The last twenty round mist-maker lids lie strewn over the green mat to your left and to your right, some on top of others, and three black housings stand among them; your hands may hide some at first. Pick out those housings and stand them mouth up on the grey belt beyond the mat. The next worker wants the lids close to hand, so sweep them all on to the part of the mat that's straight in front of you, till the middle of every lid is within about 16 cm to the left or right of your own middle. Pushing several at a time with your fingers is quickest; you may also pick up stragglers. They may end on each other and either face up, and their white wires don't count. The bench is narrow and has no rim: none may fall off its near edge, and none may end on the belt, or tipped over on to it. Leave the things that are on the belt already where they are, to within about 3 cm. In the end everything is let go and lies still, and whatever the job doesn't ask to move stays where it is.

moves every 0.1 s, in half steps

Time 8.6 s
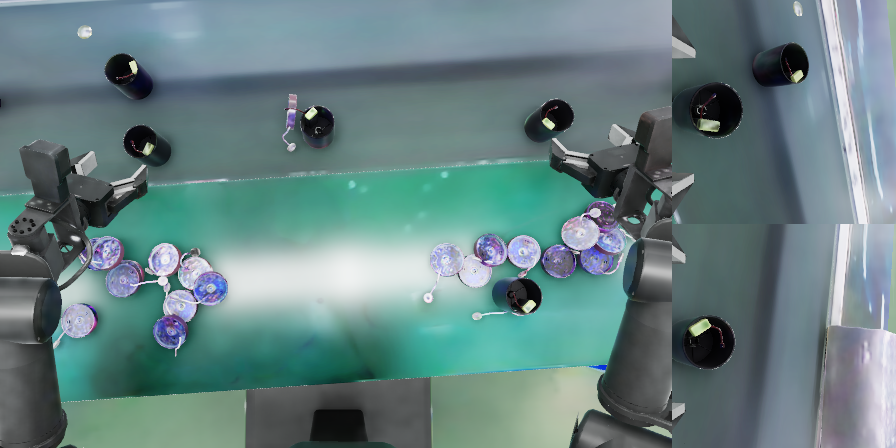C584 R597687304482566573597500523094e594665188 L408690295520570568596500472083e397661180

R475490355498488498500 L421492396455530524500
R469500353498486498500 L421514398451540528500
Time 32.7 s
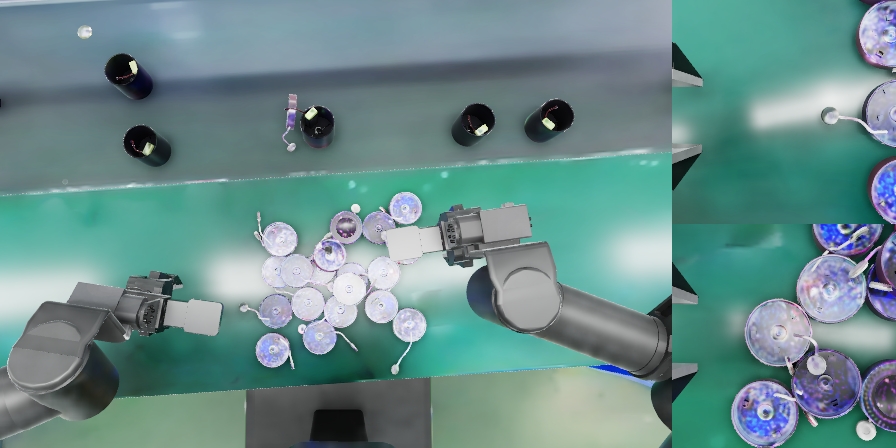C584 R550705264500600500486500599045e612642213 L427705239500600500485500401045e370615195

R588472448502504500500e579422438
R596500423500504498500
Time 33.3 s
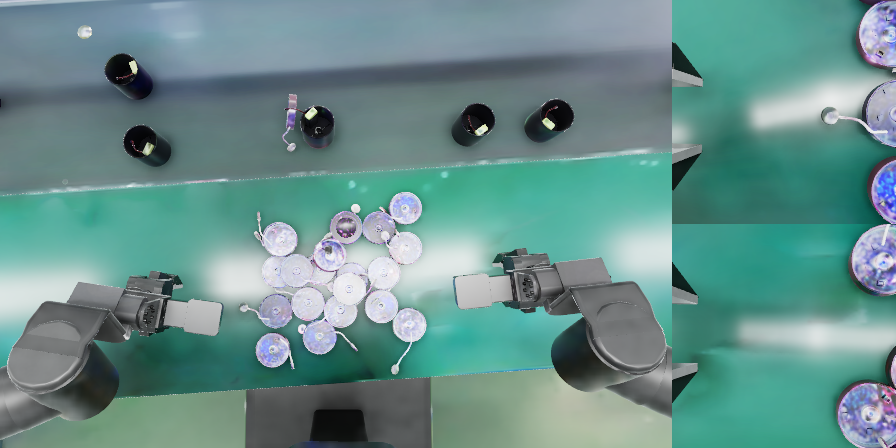C584 R572705247500600501489499599045e628620196 L427705239500600500485500401045e370615195

R510502490
hold
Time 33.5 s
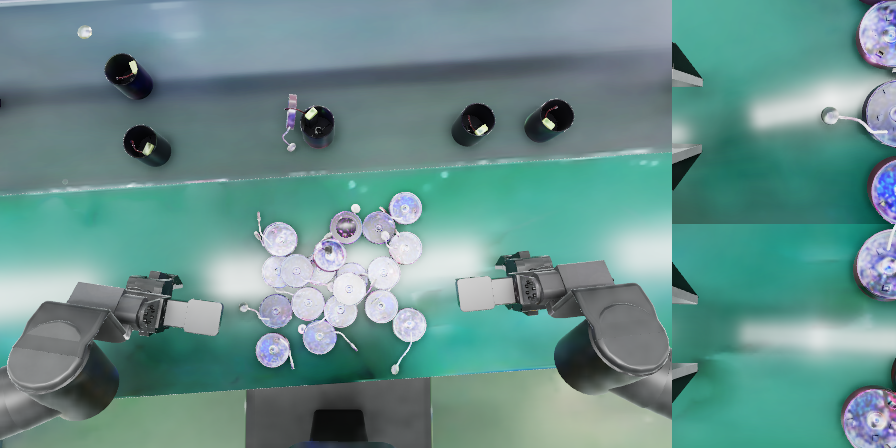C584 R572705247500600500489500599045e628619195 L427705239500600500485500401045e370615195

hold
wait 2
R514484499500500500540 L486484499500500500540
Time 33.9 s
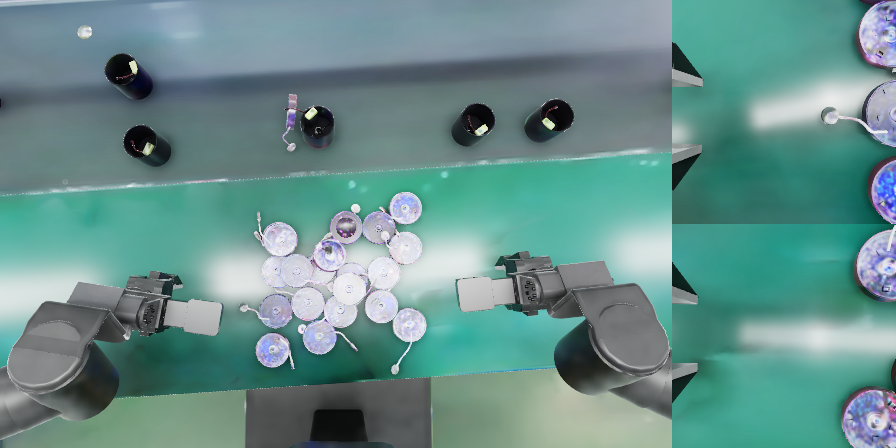C584 R572705247500600500489500599045e628619195 L427705239500600500485500401045e370615195

R526470499500500500540 L474470499500500500540
R546450504500500498540 L454448504502500500540
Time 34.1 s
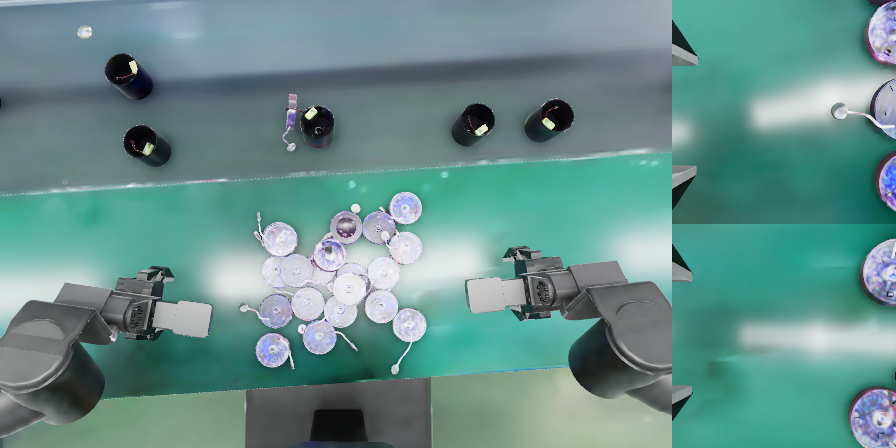C584 R576701246499600499489501599080e630611194 L423701238501600499485499401080e368607192

R558436503500500498532 L444436505502500500532
R552444507504500498520 L448444509504500504520
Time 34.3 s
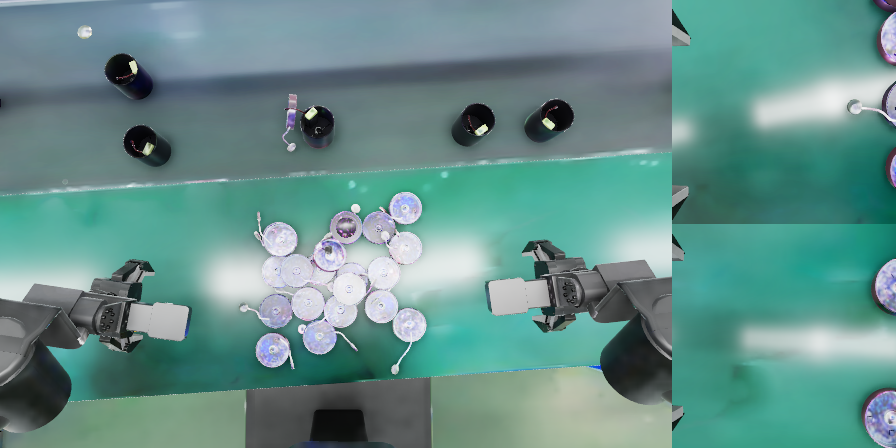C584 R581695246499600499489501599101e631601192 L417695239500600499485499401101e368597188

R540458508504500498509 L464460508504500502510
R518480501 L486480503
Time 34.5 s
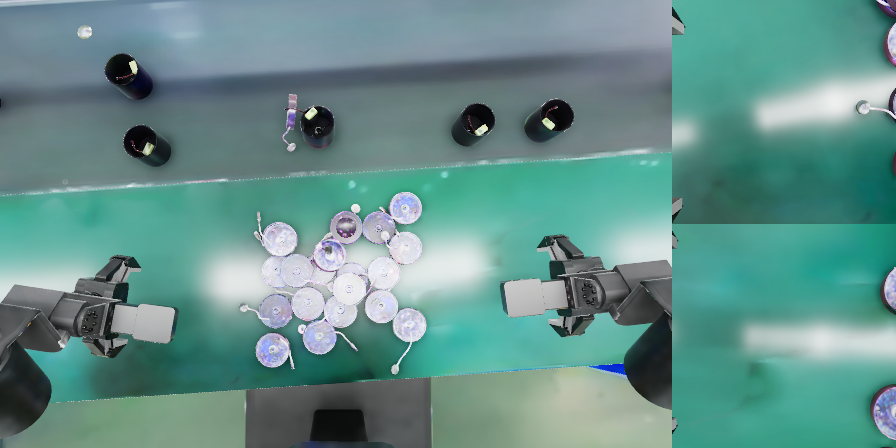C584 R584692246499600500489500599107e631595191 L415692239500600500485500401106e368592186

R508492504 L492492504
hold
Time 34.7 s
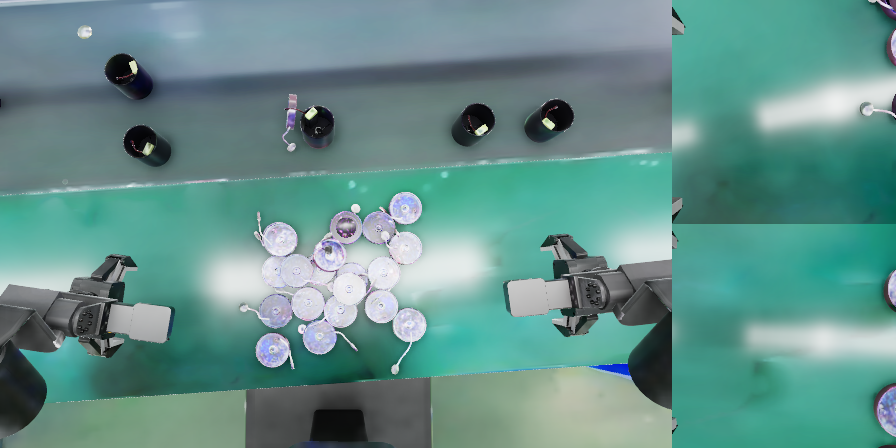C584 R584692246500600500489500599107e631594190 L414691239500600500485500401106e369591185

hold
hold
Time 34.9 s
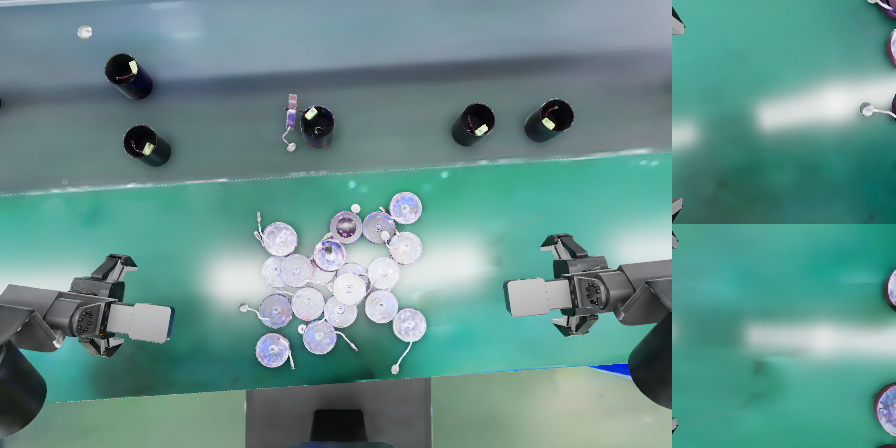C584 R584691246500600500489500599107e631594190 L414691239500600500485500401106e369591185

hold
hold
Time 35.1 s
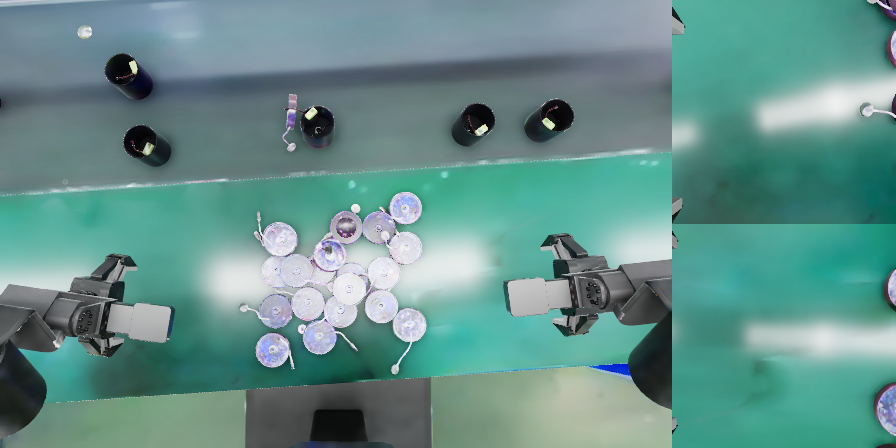C584 R584691246500600500489500599107e631594190 L414691239500600500485500401106e369591185

hold
hold
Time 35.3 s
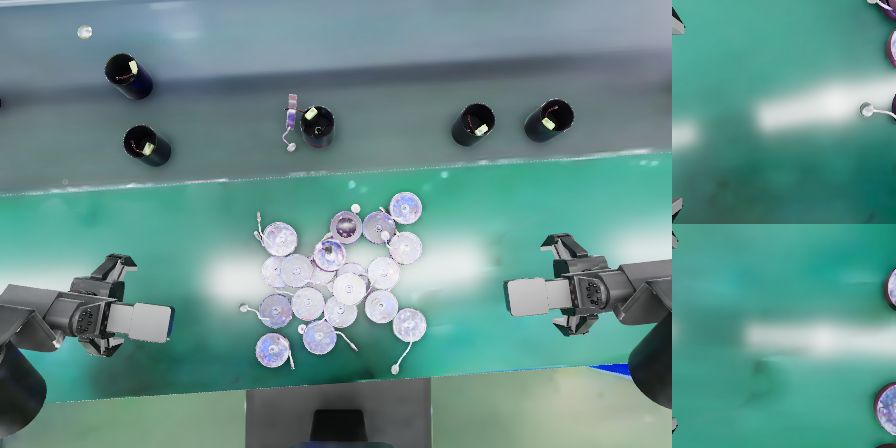C584 R584691246500600500489500599107e631594190 L414691239500600500485500401106e369591185

hold
hold
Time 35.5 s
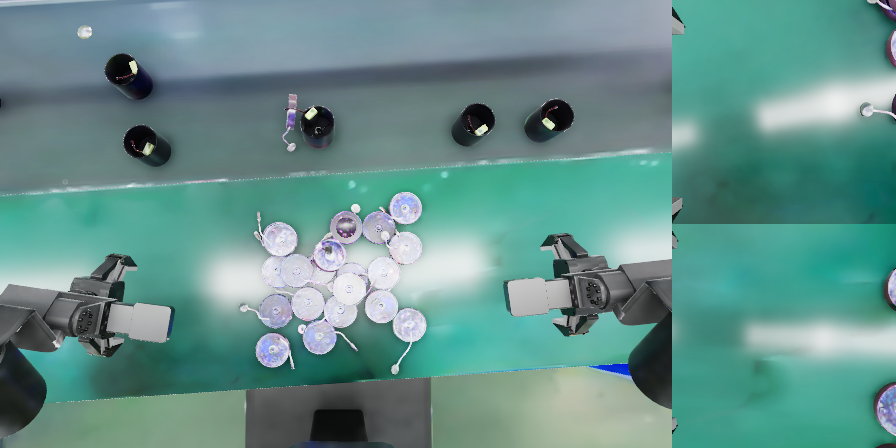C584 R584691246500600500489500599107e631594190 L414691239500600500485500401106e369591185

hold
hold
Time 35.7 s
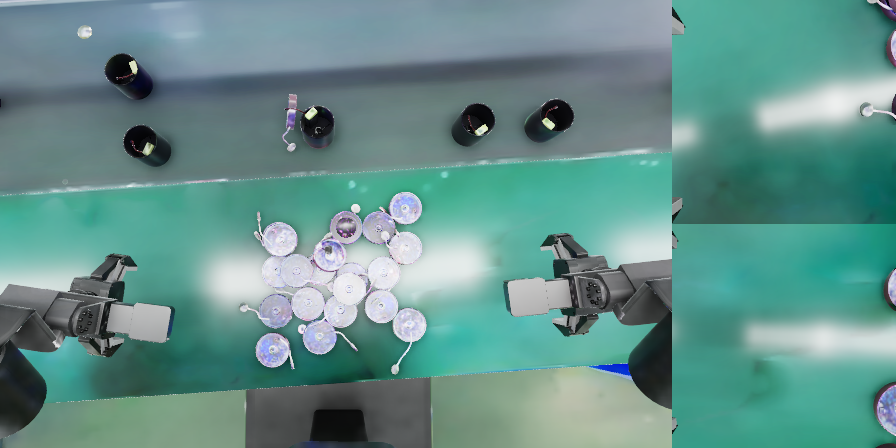C584 R584691246500600500489500599107e631594190 L414691239500600500485500401106e369591185

done
